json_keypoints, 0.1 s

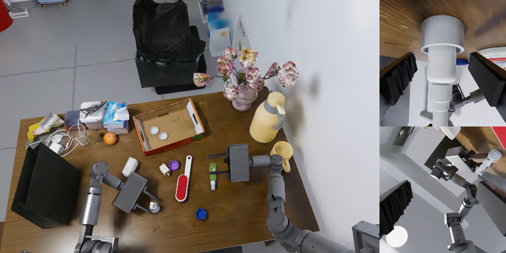R 503 -104 158, 0 100 0, -77 0 -64, 70. L 372 183 42, -43 -75 -51, 87 -50 0, 56. Camera 18 10 1381, 49 -2 -87, -8 -100 -2
{"right": {"points": [502.1, -224.1, 158.5, 536.9, -104.2, 187.0, 468.1, -104.1, 129.1]}, "left": {"points": [423.0, 272.5, 102.8, 404.6, 163.7, 42.2, 338.9, 201.3, 42.0]}}

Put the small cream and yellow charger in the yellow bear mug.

{"right": {"points": [502.1, -223.9, 158.6, 536.9, -103.9, 187.0, 468.2, -103.9, 129.2]}, "left": {"points": [424.7, 275.4, 105.7, 406.8, 166.6, 45.1, 340.5, 204.3, 44.8]}}
